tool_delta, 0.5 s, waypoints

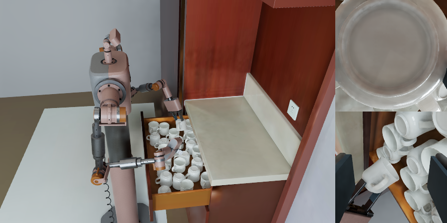R 74 1216 1398, 42 48 77, -50 83 -25, 43. L 82 1245 1723, 39 87 -31, 56 -49 -67, 65. Camera 1440, 0 56 83, 100 0 0

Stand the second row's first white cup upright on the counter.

R472497537510481532499 L460547525463483500475
